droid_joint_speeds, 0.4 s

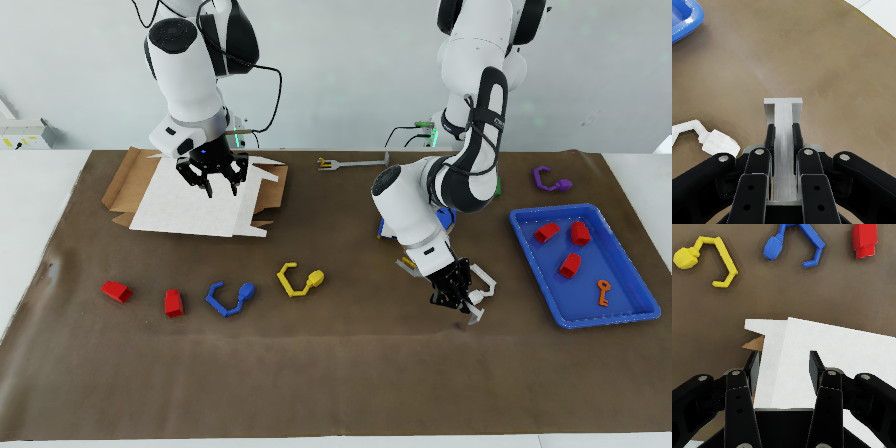R joints 3 -11 11 -121 2 112 10, 488 -262 220, 4 1 -100, 9 -100 -1, 49. L joints -38 27 10 -98 49 125 -107, 697 258 85, 42 55 -72, 79 -61 -1, 15. Camera 1041 -46 876, -58 3 -82, 2 100 2

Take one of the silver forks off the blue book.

[-0.04, 0.06, -0.03, 0.09, -0.02, -0.08, -0.02, 0.45, -0.13, 0.45, 0.13, 0.45, 0.10, -0.41, -0.32, 1.00]
